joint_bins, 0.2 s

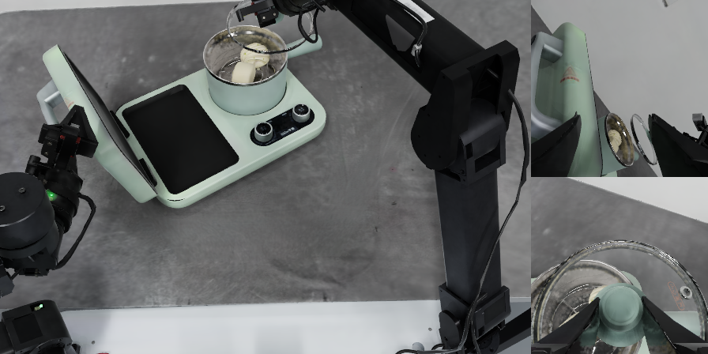R joints 27 119 120 -42 -1 2, 523 -42 228, 64 31 -70, 42 -91 -1, 30. L joints -59 28 31 -13 -57 -67, 225 222 288, 99 0 -10, 9 -51 85, 51. Camera -158 -13 752, 54 -1 -84, -4 -100 -1

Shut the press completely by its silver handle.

136 130 130 127 134 133 25 111 112 105 149 102 119 149
